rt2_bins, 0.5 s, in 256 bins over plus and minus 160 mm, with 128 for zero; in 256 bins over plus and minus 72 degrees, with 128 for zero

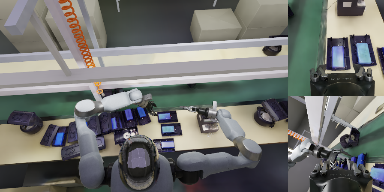R 457 -319 253, 37 92 -11, 37 -25 -90, 48. L 488 -145 150, -1 -55 -83, -100 1 0, 75. Camera -105 -18 1390, 51 -2 -86, -7 -100 -2

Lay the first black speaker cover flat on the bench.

1 128 128 128 128 128 128 133 128 128 128 128 128 128 64
